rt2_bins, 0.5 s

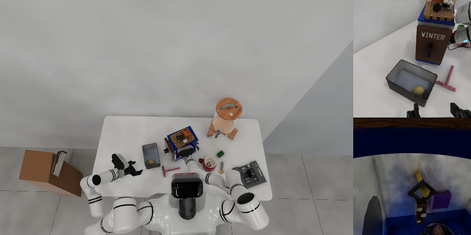R 469 -9 30, 78 20 -59, 25 -97 0, 23. L 285 268 160, 42 -49 -77, -76 -66 0, 62. Camera -93 44 1396, 50 -1 -87, -3 -100 0

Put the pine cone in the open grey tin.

0 117 123 148 128 128 129 255 128 128 128 128 128 128 0
